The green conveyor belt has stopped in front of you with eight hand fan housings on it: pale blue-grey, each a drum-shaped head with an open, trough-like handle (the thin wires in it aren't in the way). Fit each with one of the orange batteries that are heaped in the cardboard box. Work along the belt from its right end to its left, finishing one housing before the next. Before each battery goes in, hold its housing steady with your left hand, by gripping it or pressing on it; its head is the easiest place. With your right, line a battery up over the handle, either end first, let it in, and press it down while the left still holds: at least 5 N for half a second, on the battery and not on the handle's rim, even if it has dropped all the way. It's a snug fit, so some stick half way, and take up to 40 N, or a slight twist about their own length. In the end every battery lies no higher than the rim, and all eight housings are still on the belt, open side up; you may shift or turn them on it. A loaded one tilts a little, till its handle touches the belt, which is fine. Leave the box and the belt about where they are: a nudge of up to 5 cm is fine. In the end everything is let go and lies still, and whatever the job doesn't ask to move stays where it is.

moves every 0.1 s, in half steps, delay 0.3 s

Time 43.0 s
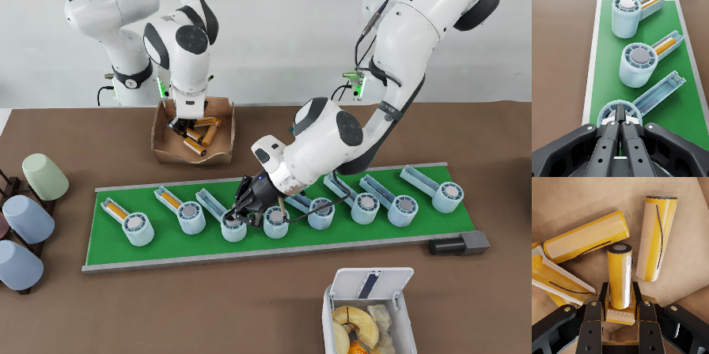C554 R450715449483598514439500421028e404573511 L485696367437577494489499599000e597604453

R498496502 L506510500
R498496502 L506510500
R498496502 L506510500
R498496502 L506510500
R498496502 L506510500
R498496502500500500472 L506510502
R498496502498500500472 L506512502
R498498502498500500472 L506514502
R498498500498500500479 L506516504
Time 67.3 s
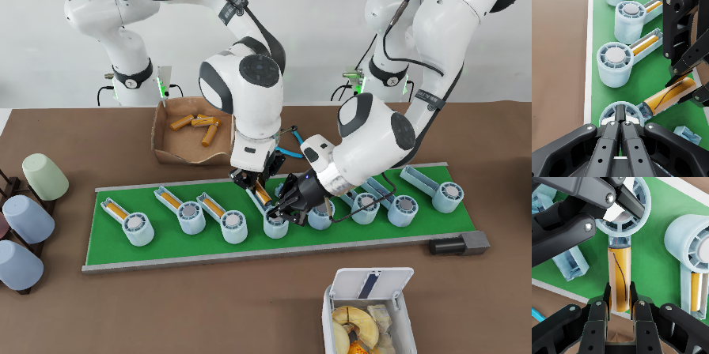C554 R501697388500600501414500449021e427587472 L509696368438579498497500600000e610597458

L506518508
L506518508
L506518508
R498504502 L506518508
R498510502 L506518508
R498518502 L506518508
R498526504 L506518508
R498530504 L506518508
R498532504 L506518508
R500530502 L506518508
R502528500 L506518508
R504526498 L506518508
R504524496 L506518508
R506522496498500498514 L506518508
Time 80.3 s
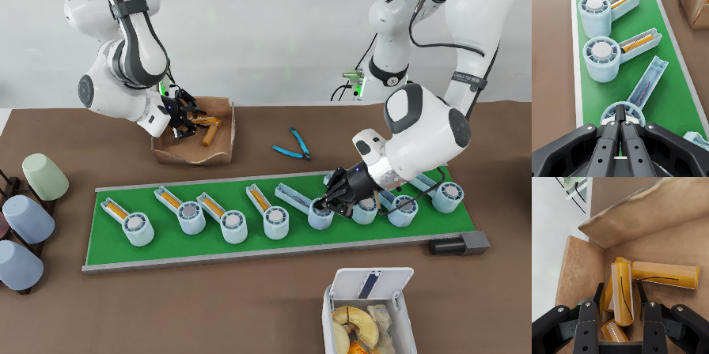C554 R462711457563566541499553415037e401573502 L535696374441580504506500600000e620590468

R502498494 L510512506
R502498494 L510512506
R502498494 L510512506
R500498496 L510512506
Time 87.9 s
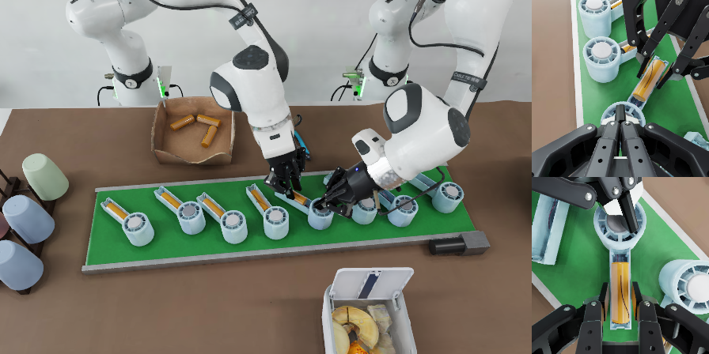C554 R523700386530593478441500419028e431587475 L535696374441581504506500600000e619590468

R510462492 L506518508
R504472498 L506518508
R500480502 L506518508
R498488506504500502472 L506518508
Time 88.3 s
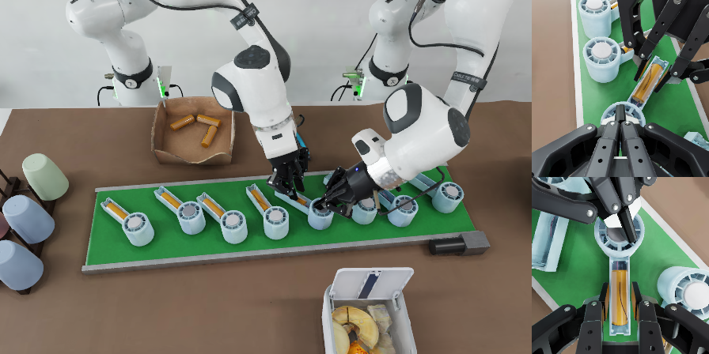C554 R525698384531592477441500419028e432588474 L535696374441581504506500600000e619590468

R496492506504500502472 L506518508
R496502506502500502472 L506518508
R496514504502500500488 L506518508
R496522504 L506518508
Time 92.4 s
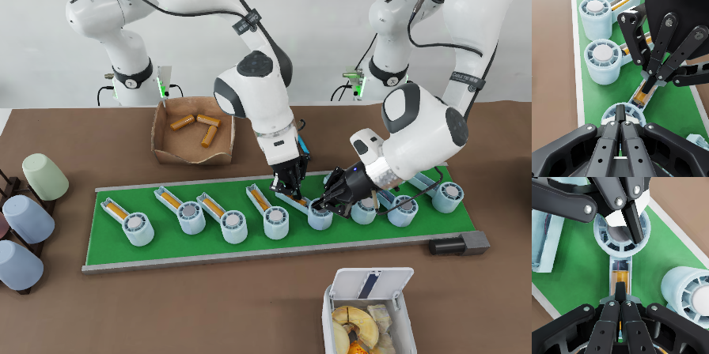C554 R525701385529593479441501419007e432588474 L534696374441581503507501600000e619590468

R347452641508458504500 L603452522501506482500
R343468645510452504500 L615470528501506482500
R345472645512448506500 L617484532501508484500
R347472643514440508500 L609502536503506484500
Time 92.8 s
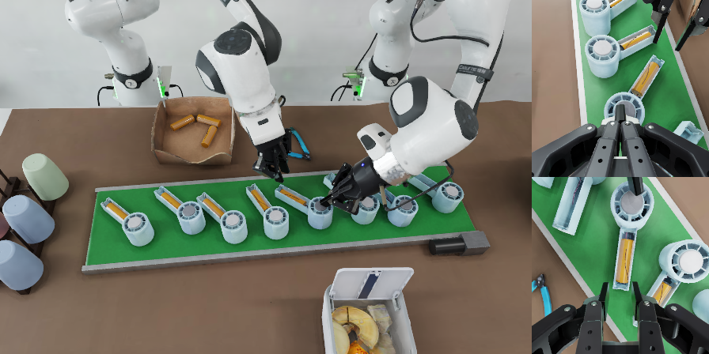C554 R513690395530595489453504412028e423581483 L540692374444583504508501600000e618588472

R351470639514436508500 L597512535502506486500
R355470635514432508500 L571518532502504488500
R357472633514428510500 L549522530502504490500
R355474631512424514500 L529514525502504492500
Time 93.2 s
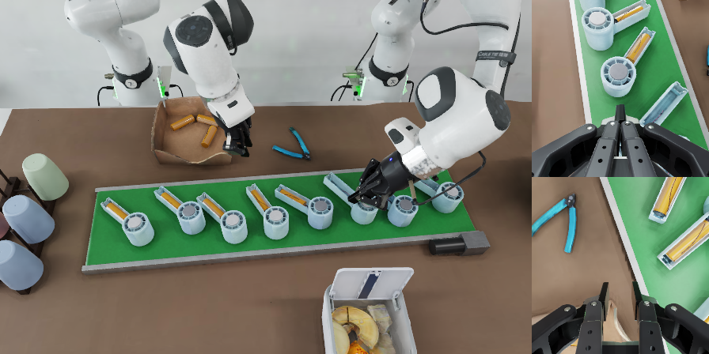C554 R491690414524597506480511403028e412575497 L555690375449586504510501599000e618584477

R354476629509420518500 L519504521502502492500
R354482627505422520500 L513496516500502494500
R356490627503422520500 L512494512
R378526612499432516500 L512494512
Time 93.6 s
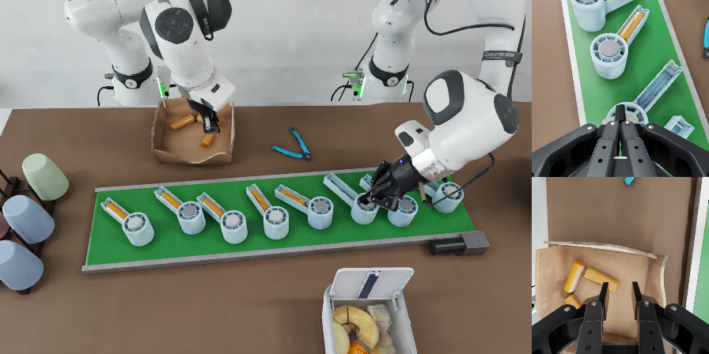C554 R471689432509597524516522404028e405573507 L561694377451587506512500599000e619584478

R399562597498440514500 L512494512
R434586568496460506500 L512492512
R463596541494476500500 L510492512
R483582519494488496500 L508494510
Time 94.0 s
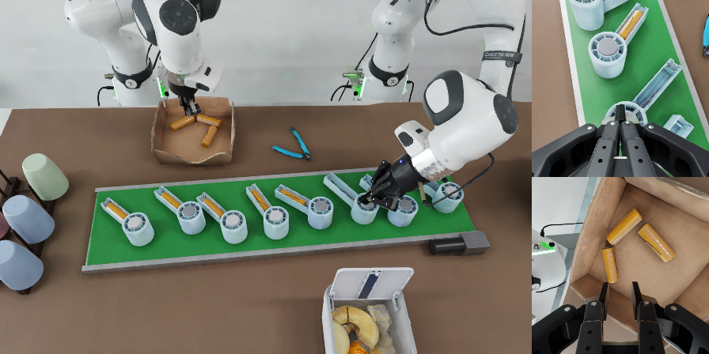C554 R451691448486595529547532418028e399573517 L562694377452587506512500599000e619584478

R494564506494492496500 L504496508
R500540500496494496500 L498498506
R502520498496494496500 L496498502
R504506498496496496500 L496500500
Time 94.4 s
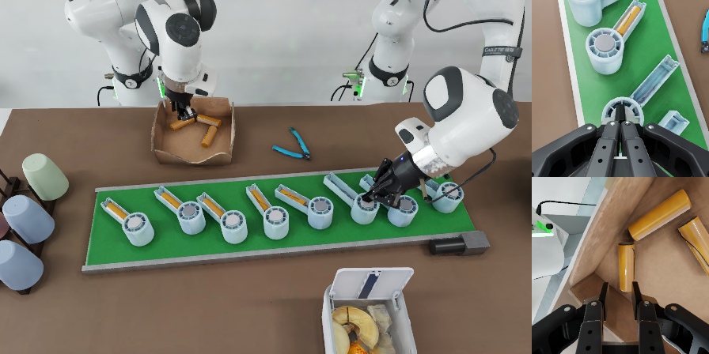C554 R445704455480594527555533424028e399574518 L563694379454589505512501599000e618583480

R502500498494496496500 L496500498
R504496496494496496500 L496500498
R504496496494496496500 L494500496
R502496500496496496500 L494500496
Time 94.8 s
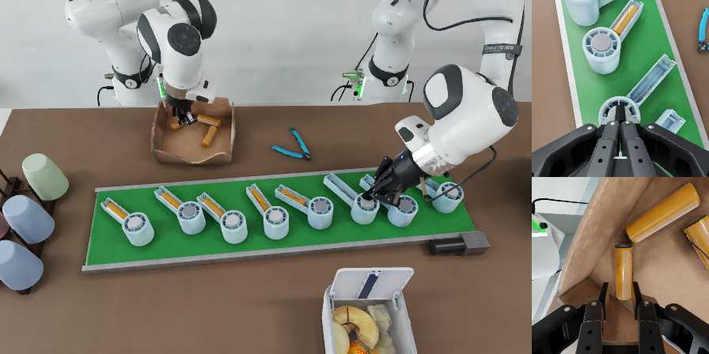C554 R444708455480594527555534424028e401573515 L564694379454589506513500599000e617582480

R500496502 L496500496
R496496504 L496500496
R494496502 L496500496
R494494502 L496500496
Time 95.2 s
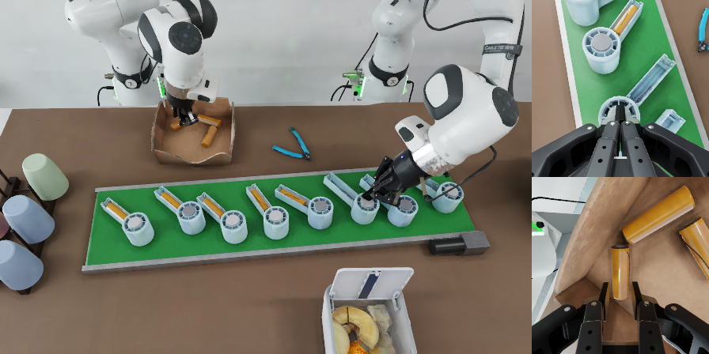C554 R445708455480595526557533425028e401573515 L564694379454589506513500599000e617582481

R496494502 L496500496
R498496502 L496500496
L496500496
L496500496
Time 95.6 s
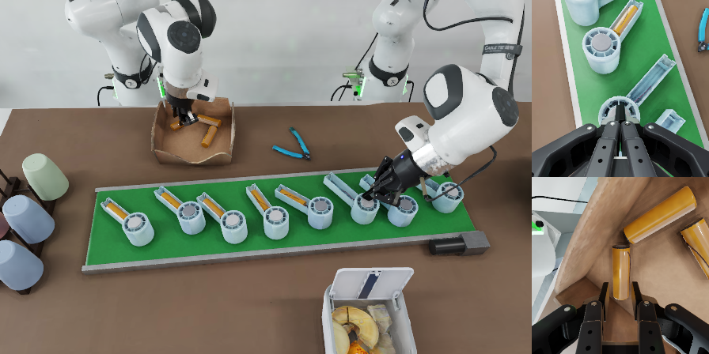C554 R445708455481595525558532425028e400573515 L564694379454589506513500599000e617582480

L496498496
L496498496
L496496496
L496496496
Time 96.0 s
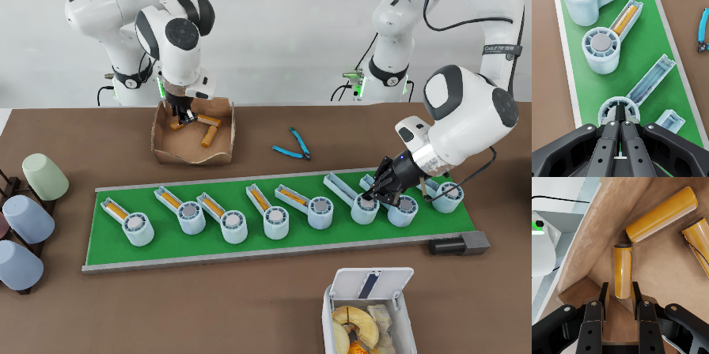C554 R445707455481595525558531424028e399573517 L563694379454589506513500599000e618582480

L498498498
hold
hold
hold
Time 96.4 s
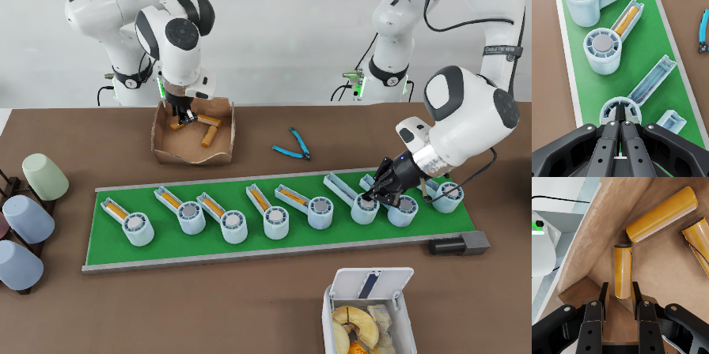C554 R445707455481595525558531424028e399573517 L563694379454588506513500599000e618583480

R500512502 L498506502
R498522504 L498512502
R498526504 L498516502
R498526504 L498518500
R500526502 L500518500
R502526500 L500520498
R502526500 L502520498
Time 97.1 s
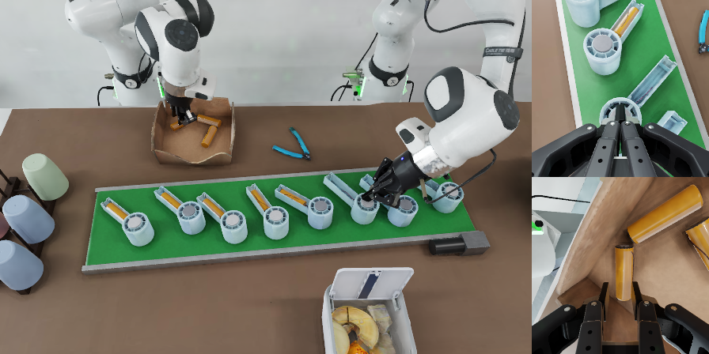C554 R444709456481595525558531424028e399573517 L563694379453588507513499599000e619583479

R502526500 L502520496
R502524500 L504518496
R502524500 L506516496496498494500
R502524500 L506516496496498494500
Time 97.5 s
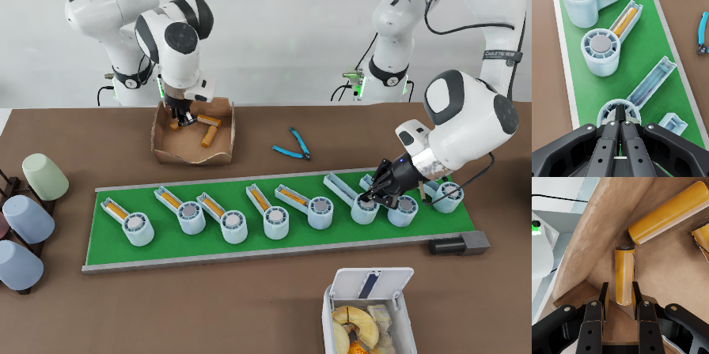C554 R444711456481595524558531424028e399573516 L562695380452587508513499599000e620584478

R502524500 L506514496496498494500
R502522500 L508514496496498494500
R502518500 L506514498498500494500
R502514500 L508512502
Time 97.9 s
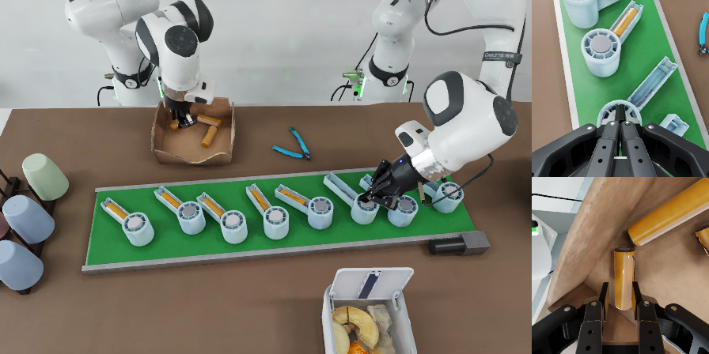C554 R443713457481595525558531424028e400573514 L562696379451587507513499599000e620584478

R502512498 L508512502
R502510498 L508512502
R502510498 L508512502
R502506498 L508512502
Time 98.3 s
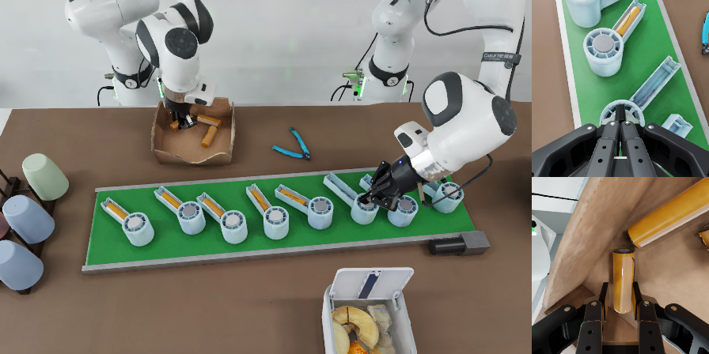C554 R443714457481595525558531424028e401573513 L562696379452587506513500599000e620584478

R502504498 L508512502
L508512502
L508512504
L508512504
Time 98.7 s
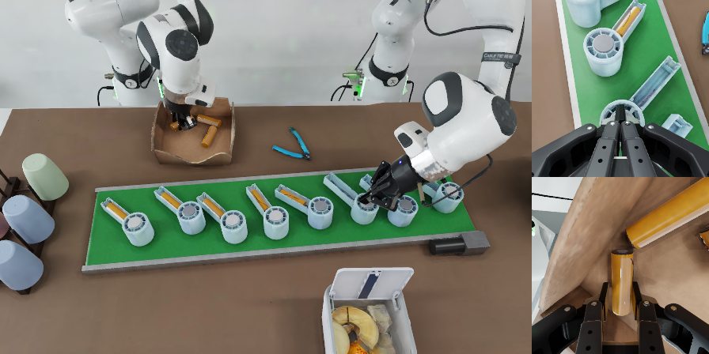C554 R443715457481595525558531425028e401573513 L562696379452587506513500599000e620584478

L508512504
L508512504
L508512504
L508512504
L508512502
L508512502
R502502498500500500472 L506512504
R502502498500500500472 L506514504
R502502498500500500472 L504516506
R500502500500500500479 L502516506
R504478498500500500479 L502516506
R506454494500500500479 L504516508
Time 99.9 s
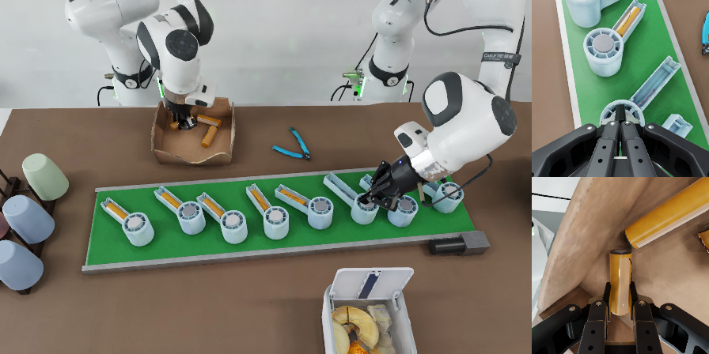C554 R443715457481595525558531424021e401573512 L562696379452587506513500599000e620584478

R510404488 L504516508
R515358482 L504516508
R535328471496510498490 L504516508
R551316462492518496490 L504516508
R584352453490530494490 L504516508
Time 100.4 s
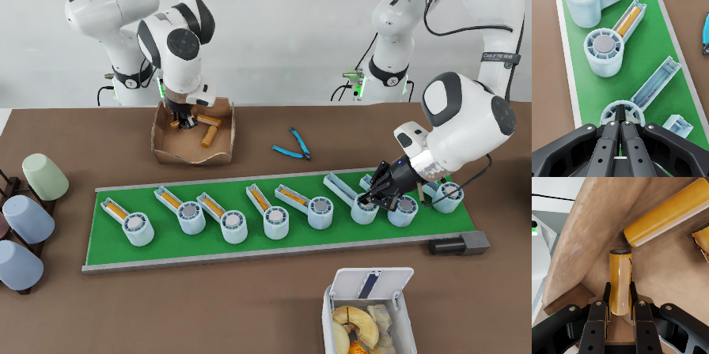C554 R444712456480595526558532425021e401573513 L562696378452587506513500599000e619584478

R614392446492538494490 L504516508
R640434443494544494490 L504516508
R656462439496550496490 L504516508
R666480432498556496490 L504516508
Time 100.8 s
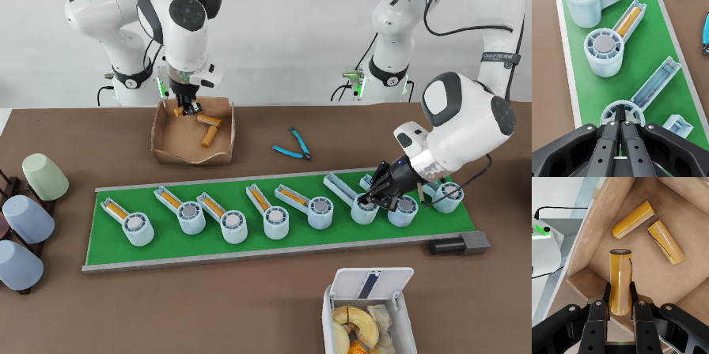C554 R453691447484596523552528419021e399574517 L562696378452587506513500599000e619584478

R671486426496562496490 L504516508
R671484422494568494490 L504516508
R671478422492572494490 L504516508
R671472424490578496490 L504516508
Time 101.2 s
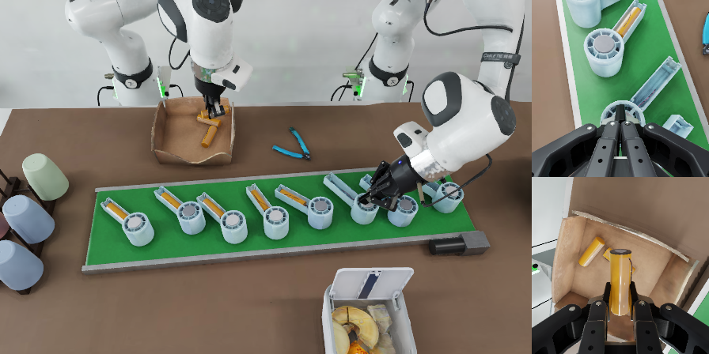C554 R473686437491598520531522408021e406574507 L562696378452587506513500599000e619584478

R671466426488580496490 L504516508
R669464424486584500490 L504516508
R665464420486584502490 L504516508
R663466417486584506490 L504516508
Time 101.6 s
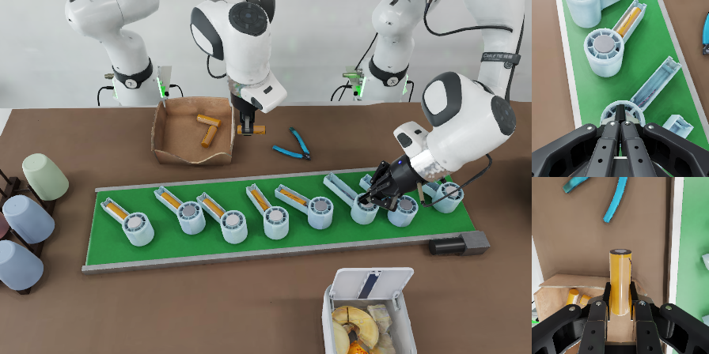C554 R497687425499599516496516401021e418577492 L562696378452587506513500599000e619584478

R663466415486582506490 L504516508
R653470417488574508490 L504516508
R643470419490568508490 L504516508
R625484422494552508490 L504516508
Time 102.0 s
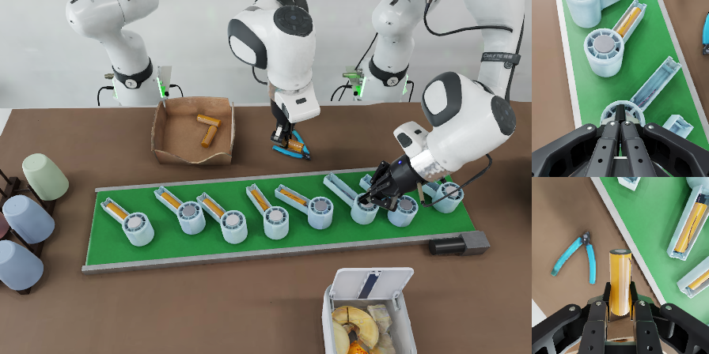C554 R521687414503600507455508411021e430584481 L562696378452587506513500599000e619584478

R613496426496538506490 L504516508
R588514435498522504490 L504516508
R572524440498514502490 L504516508
R550518456498508500490 L504516508
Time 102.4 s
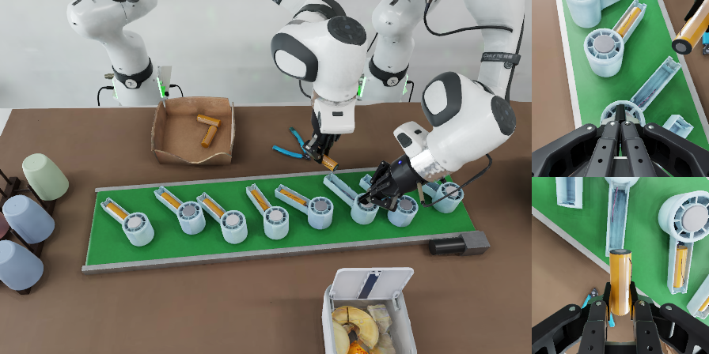C554 R541689403501600502429502429021e444597471 L562696378452587506513500599000e619584478

R535504467498506500490 L504516508
R521478483 L504516508
R512458492 L504516508
R506454496 L508518508
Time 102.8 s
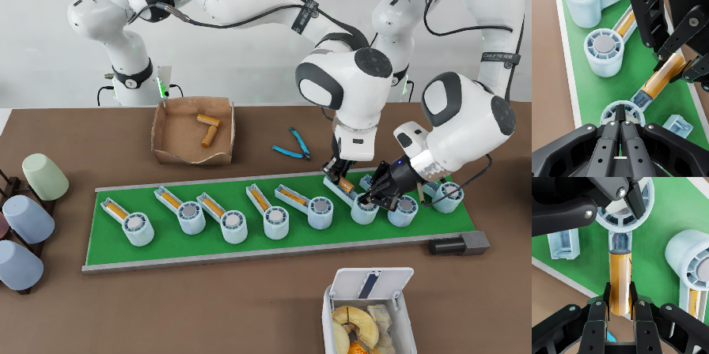C554 R550699396500600502425501434021e454612464 L562696378452587506513500599000e619584478

R504456500 L508516510
R502456500 L508516510
R502460502 L508516510
R500470502 L508516510
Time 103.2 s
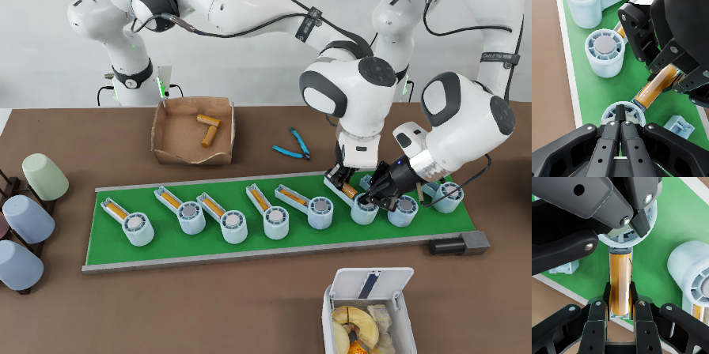C554 R552701394500600502425501434021e456616463 L561696378452587506513500599000e619584478

R496482502 L508516510
R494490502 L508516510
R494496502 L508516510
R494498504 L508516510
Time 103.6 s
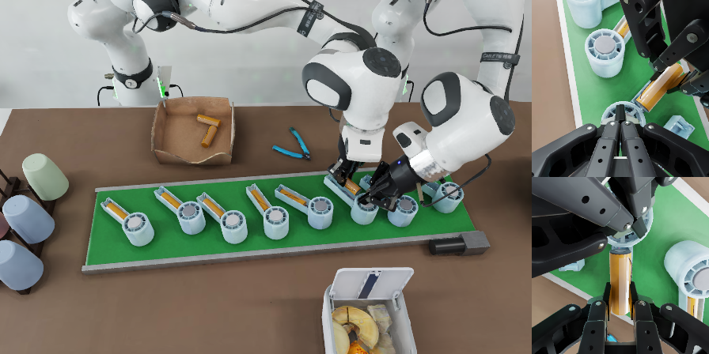C554 R553696394500600501424500435021e457616463 L561696378452587506513500599000e619584478

R496500504 L508516510
R496500504 L508516510
R496502504 L508516510
R496502504 L508516510
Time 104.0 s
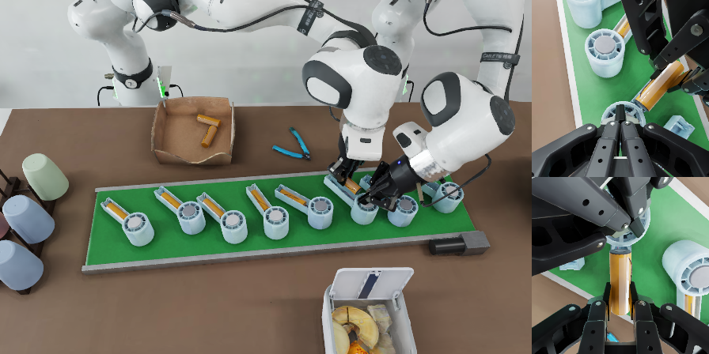C554 R553695393500600501424500435021e456616464 L561696378452587506513500599000e619584478

R496502504 L508516510
R496502504 L508516510
L508516510
L508516510
L508516510
L508516510
R504500496 L508516510
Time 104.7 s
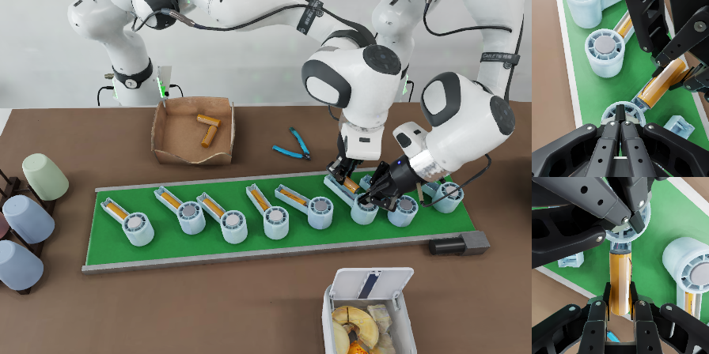C554 R552695394499600501424500435021e456615464 L561696378452587506513500599000e619584478

R504500496 L508516510
R502512496 L508516510
R500524498 L508516510
R498530498 L508516510
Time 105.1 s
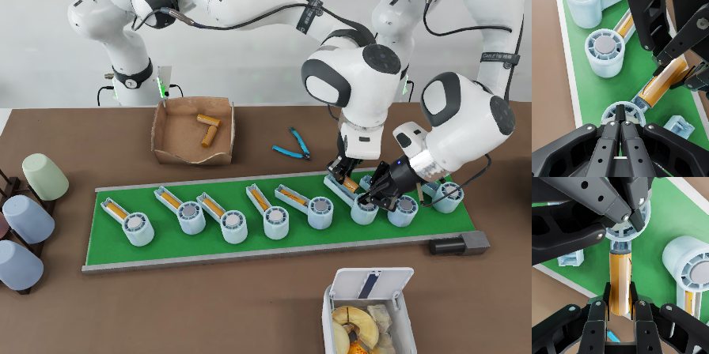C554 R552695394499600501424500435021e456615464 L561696378452587506513500599000e619584478

R498532500 L508516510
R498526500 L508516510
R500520500 L508516510
R500514500 L508516510
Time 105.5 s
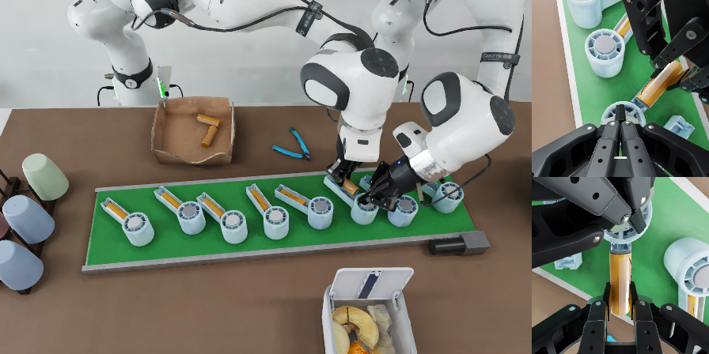C554 R552698394499600501424500435022e456615464 L561696378452587506513500599000e619584478

R500510500 L508516510
R500506498 L508516510
R500504498 L508516510
R500504498500500498514 L508516510
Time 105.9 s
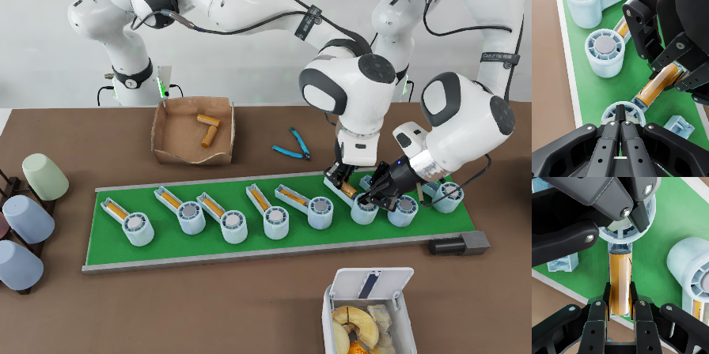C554 R552701394499600501424500435022e456615464 L561696378452587506513500599000e619584478

R500504498500500498507 L508516510
R500504500500500500507 L508516510
L508516510
R500484502 L508516510
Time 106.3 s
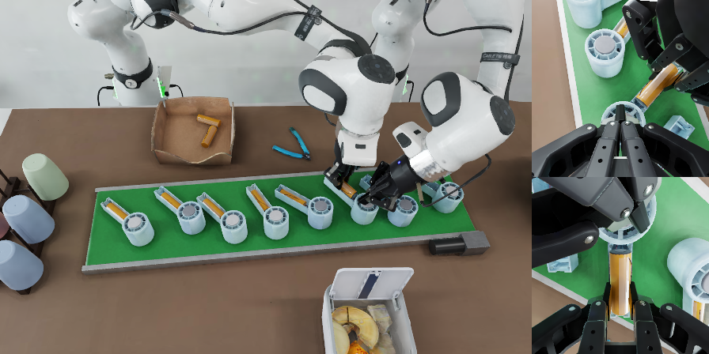C554 R552701394500600500424500435024e456615464 L561696378452587506513500599000e619584478

R502466500 L508516510
R506462494 L508516510
R510464490 L508516510
R510474490 L508516510
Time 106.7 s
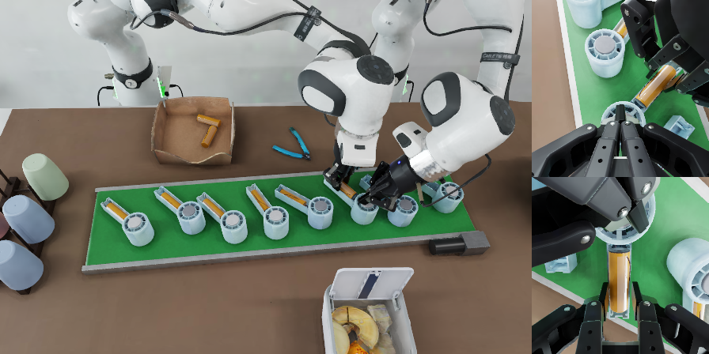C554 R552701394500600500424500435028e456614464 L561696378452587506513500599000e619584478

R510486492 L508516510
R510498494502500500472 L508516510
R510506496502500500472 L508516510
R510516496502500500472 L508516510
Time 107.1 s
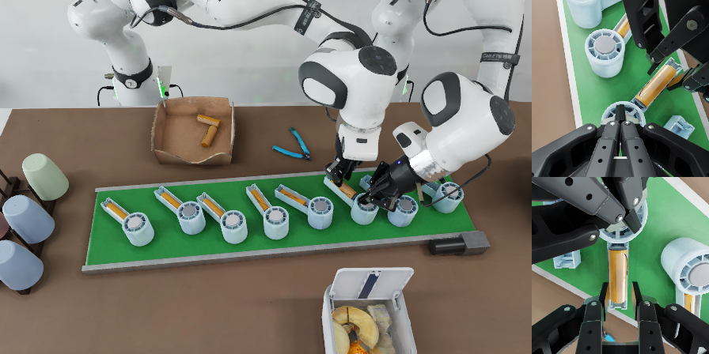C554 R552696393500600500424500435028e455613464 L561696378452587506513500599000e619584478

R510526496502500500487 L508516510
R510534496 L508516510
R510538494 L508516510
R512538494 L508516510
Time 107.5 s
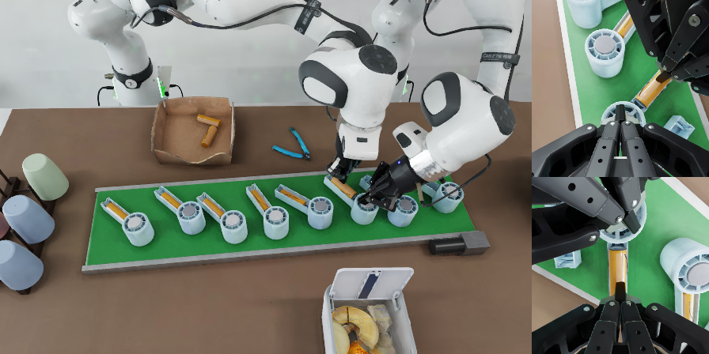C554 R552696393500600500424500435000e455614464 L561696378452587506513500599000e619584478

R510534494 L508516510
R510538494 L508516510
R510544494 L508516510
R510548494 L508516510
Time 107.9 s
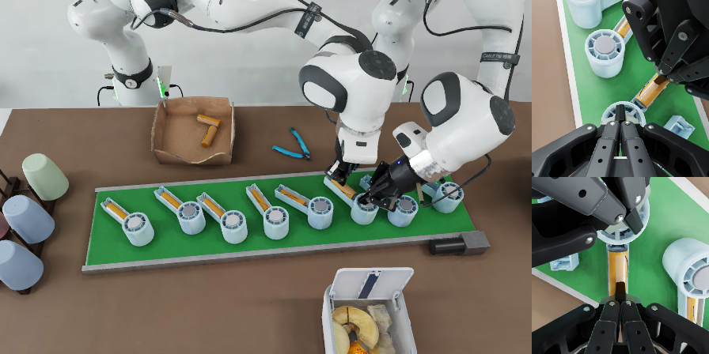C554 R551698394500600500424500435000e456614464 L561696378452587506513500599000e619584478

R510554494 L508516510
R508558494 L508516510
R506552496 L508516510
R504544496 L510518510
R504550498 L512518510
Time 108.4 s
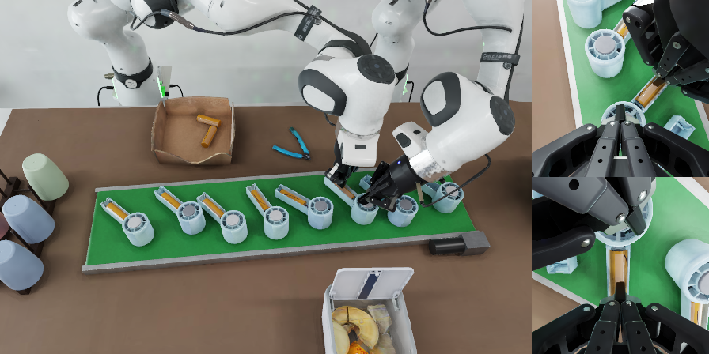C554 R552701394500600500424500435000e456615464 L561696378452587506513500599000e619584478

R502556498 L512518510
R500562500 L512518510
R500570502 L512518510
R498576502 L512518510
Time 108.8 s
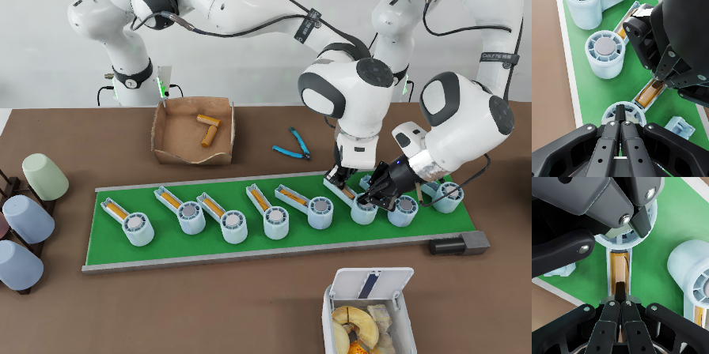C554 R552702394500600500424500435000e456615464 L561696378452587506513501599000e619584478

R498576502 L512518510
R498574502 L514518510
R504544496 L516520511
R510516490 L518520509
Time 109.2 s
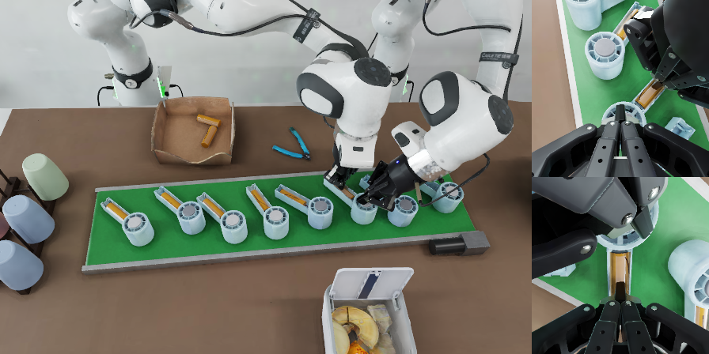C554 R552703394501600500424500435000e455614464 L560696378452587506513501599000e619584478

R510516490 L518520509
R510516490 L518520509
R508518492 L516520511
R508518492 L514520510
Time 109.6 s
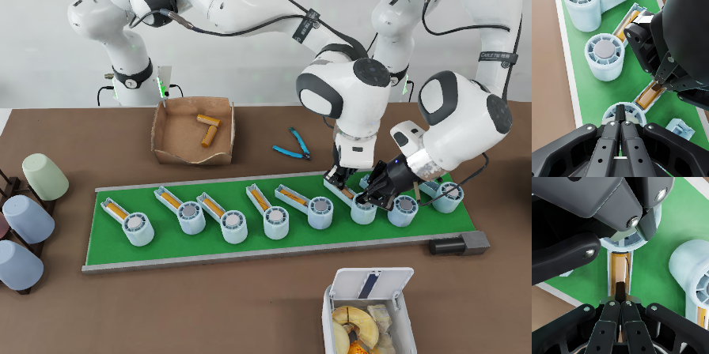C554 R552703394501600500424500435000e455614464 L560696378452587506514501599000e619584478

R508518492 L514518510
R508518492 L514518510
R508518492 L514518510
R508518492 L514518510
